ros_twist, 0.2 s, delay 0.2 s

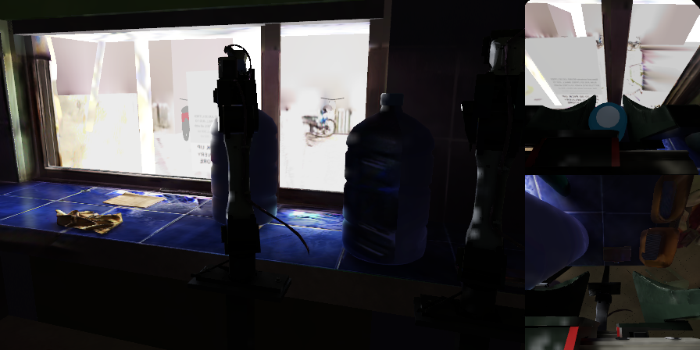R 275 -294 327, 49 -1 -87, 0 -100 1, 87. L 517 423 447, 98 1 19, 1 -100 0, 54. Camera -852 -73 475, 93 30 -22, 31 -95 0

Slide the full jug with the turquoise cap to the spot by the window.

right_twist: {linear: {x: 0.000, y: 0.000, z: 0.000}, angular: {x: 0.00, y: 0.00, z: 0.00}}
right_gripper: {position: 0.087}
left_twist: {linear: {x: 0.125, y: 0.021, z: 0.019}, angular: {x: 0.03, y: 0.17, z: 0.04}}
left_gripper: {position: 0.013}
